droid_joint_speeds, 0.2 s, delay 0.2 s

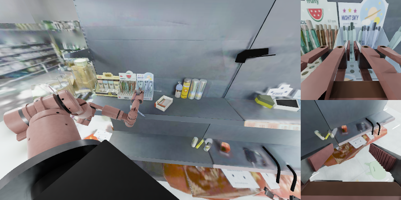R joints -102 85 115 -97 32 45 -16, 566 -443 -216, 72 3 -69, 1 -100 -3, 81. L joints -100 -57 144 -98 56 93 -111, 649 554 86, 86 52 0, 52 -86 0, 9. Torso joints 379. Base. Head 34 34. Camera 48 29 529, 67 47 -58, 57 -82 0

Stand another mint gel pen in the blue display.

[0.00, 0.00, 0.00, 0.00, 0.00, 0.00, 0.00, 0.00, 0.02, -0.02, 0.02, -0.04, 0.02, 0.05, 0.03, 0.71, 0.000, 0.000, 0.000, 0.00, 0.00, 0.00]
